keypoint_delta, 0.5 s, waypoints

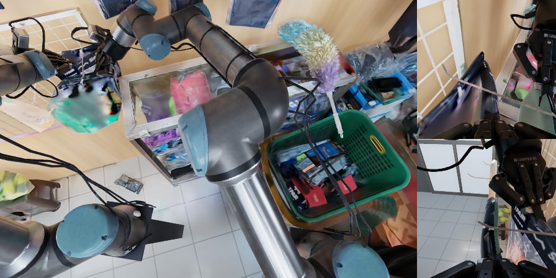R -424 602 509, -72 61 -32, -40 1 92, 3. L -506 592 552, 56 68 47, 65 -1 -76, 3. Camera 757, -4 92 39, 100 4 0

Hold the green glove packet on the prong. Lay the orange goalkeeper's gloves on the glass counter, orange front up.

R502492488499499503502499495 L504496482496499506501499499
